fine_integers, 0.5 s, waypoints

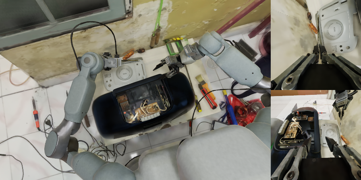R 422 -55 223, -4 77 -64, 100 6 0, 51. L 586 140 147, 35 -30 -89, -87 25 -43, 3. Camera 133 140 1192, 24 -7 -97, -27 -96 0
42180,-5469,22311,-16400,-17437,-7709,5094,58584,13990,14732,-17275,23904,-7014,336

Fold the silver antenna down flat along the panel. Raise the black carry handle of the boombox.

42120,-4970,21331,-16459,-17493,-7672,4991,59028,13363,13981,-16986,24082,-6660,267
